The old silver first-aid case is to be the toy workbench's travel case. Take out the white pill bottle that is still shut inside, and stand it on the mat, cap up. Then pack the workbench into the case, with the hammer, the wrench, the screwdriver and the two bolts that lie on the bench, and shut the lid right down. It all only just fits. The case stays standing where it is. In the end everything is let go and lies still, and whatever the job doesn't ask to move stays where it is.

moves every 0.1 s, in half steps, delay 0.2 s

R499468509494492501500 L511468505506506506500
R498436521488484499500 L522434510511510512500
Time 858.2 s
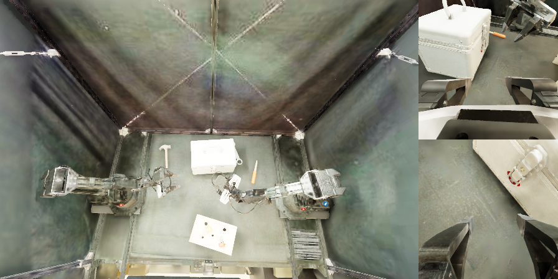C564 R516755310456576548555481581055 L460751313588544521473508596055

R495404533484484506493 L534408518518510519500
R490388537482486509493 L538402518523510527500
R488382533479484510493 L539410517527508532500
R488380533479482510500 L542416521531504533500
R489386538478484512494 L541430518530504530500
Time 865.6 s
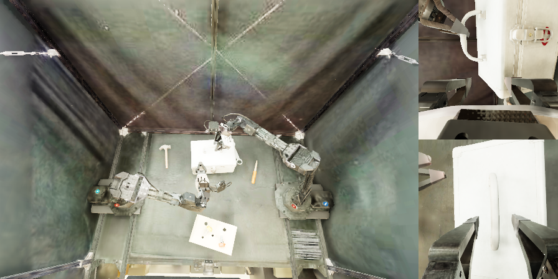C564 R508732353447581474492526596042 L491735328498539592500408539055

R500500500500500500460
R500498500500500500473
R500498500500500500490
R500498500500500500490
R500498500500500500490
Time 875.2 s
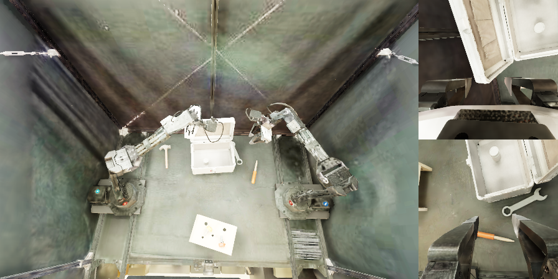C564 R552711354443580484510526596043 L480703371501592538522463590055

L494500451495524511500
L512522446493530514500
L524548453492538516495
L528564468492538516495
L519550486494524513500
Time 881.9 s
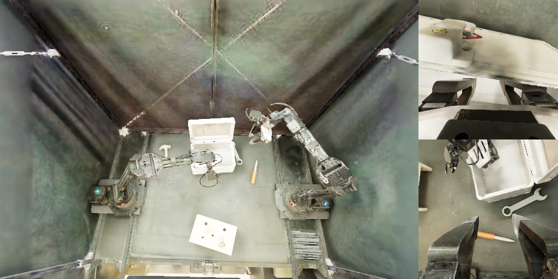C564 R552711354443580484510526596043 L497772349491597524596503527028

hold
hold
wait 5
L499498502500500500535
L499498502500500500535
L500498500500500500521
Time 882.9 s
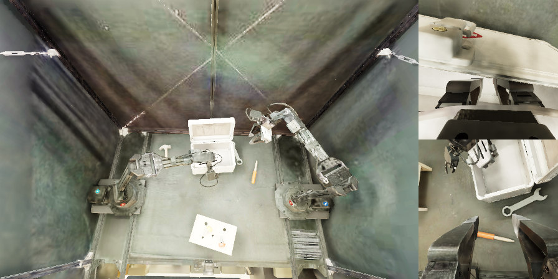C564 R552711354443580484510526596043 L497772349491597524596503527021

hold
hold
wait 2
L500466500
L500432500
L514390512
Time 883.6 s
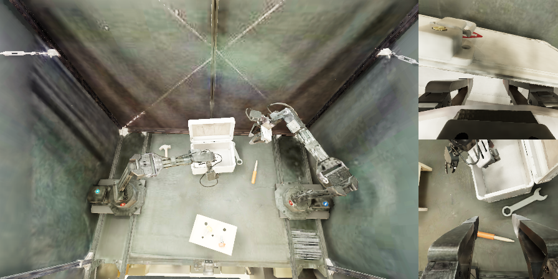C564 R552711354443580484510526596043 L497772349490597523596503527048

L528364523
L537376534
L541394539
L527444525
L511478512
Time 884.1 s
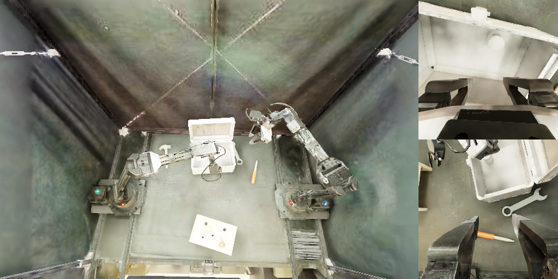C564 R552711354443580484510526596043 L501751353491597524596503527048

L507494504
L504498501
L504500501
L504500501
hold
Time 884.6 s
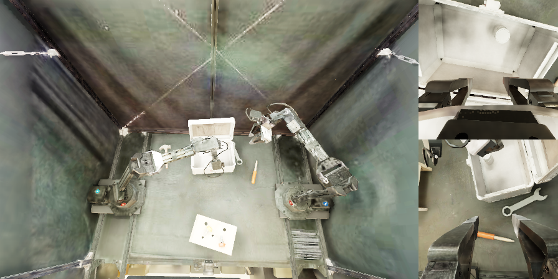C564 R552711354443580484510526596043 L503746355491597523596503527048

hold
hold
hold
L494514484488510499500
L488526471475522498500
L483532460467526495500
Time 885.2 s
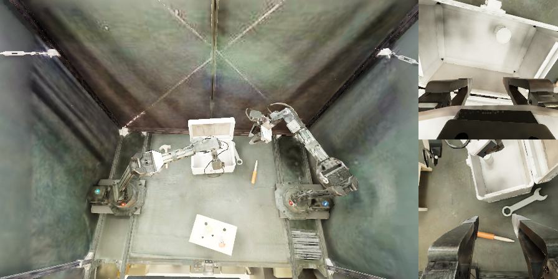C564 R552711354443580484510526596043 L503746355491597523596503526048

L480524458466526494500
L480522455466528494500
L479524452465528496500
L481538456467524495500
L486546464472520496500
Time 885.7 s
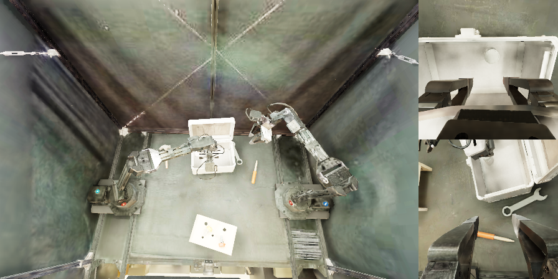C564 R552711354443580484510526596043 L500755347495600500600505503048

L487544472479514496500
L489544483488506499500
L492546490494500501500
L494542491
L493538493
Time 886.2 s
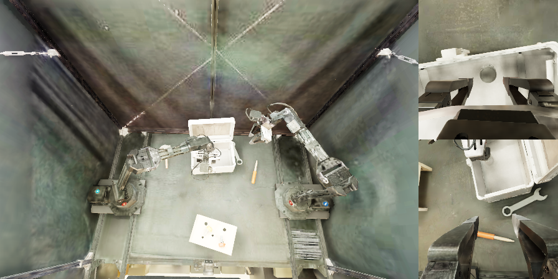C564 R552711354443580484510526596043 L498762342497599485600501490048

L493532493
L493528493
L493526493
L493526493
L493526493
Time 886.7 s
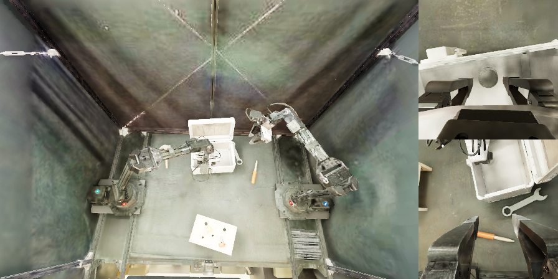C564 R552711354443580484510526596043 L498769342498599485600501491048

L493522493
L493516493
L493510493
L491508492
L493508493
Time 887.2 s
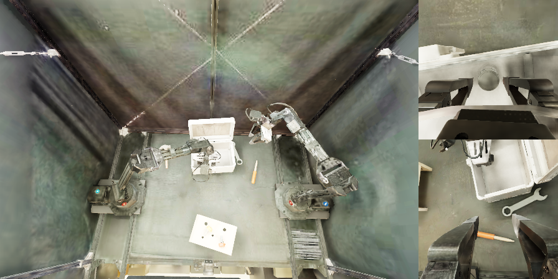C564 R552711354443580484510526596043 L499772342498599485600501490048

L494504494
L498502496
hold
L499500497500502500466
L499500497500502500466
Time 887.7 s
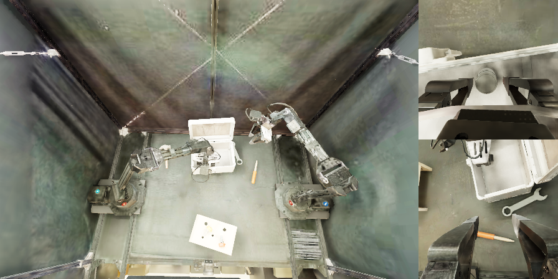C564 R552711354443580484510526596043 L498773341497599484600502491048

L500502500500500500479
L500500500500500500483
L500498500500500500483
L500498500500500500483
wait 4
L500464500
L500428500
L503386502
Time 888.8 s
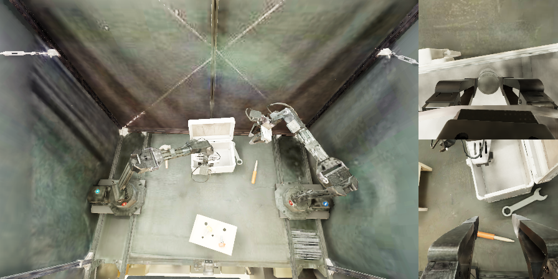C564 R552711354443580484510526596043 L497773341496599483599502490032

L507358504
L507352504506498487490
L507352504509498479490
L489370481511498476490
L468390454511500476490
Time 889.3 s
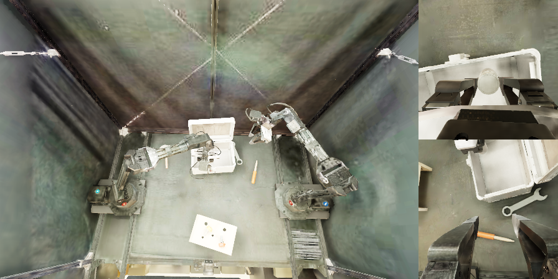C564 R552711354443580484510526596043 L497752340497599483599501489032

L456430437508504481490
L454462428503506488490
L452484427501508491490
L467492452501504496490
L469502453501504498490
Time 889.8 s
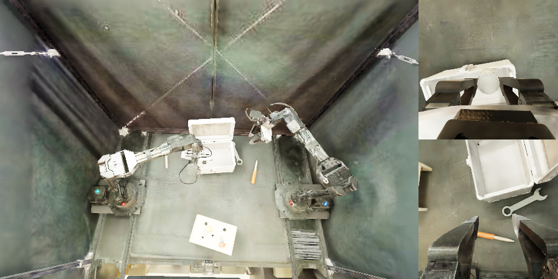C564 R552711354443580484510526596043 L489735331509599489599489487032

L465516445500506500490
L457522435498508499490
L460538442499508502490
L463552447498506506490
L467562452497506508490
